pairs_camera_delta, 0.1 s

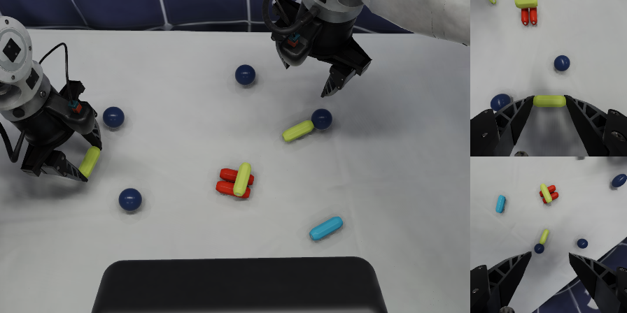R 106 -119 882, -9 48 87, -75 -61 26, 64. L -221 5 918, 32 53 78, -32 84 -44, 51. Camera 867, 1 -47 -88

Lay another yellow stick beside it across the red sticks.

R: position x=+0 y=+0 z=+0 rotation rx=-0.1 ry=+0.0 rz=+0.0 grip=+1 | L: position x=+14 y=-2 z=+0 rotation rx=+0.0 ry=+0.1 rz=+0.0 grip=-40
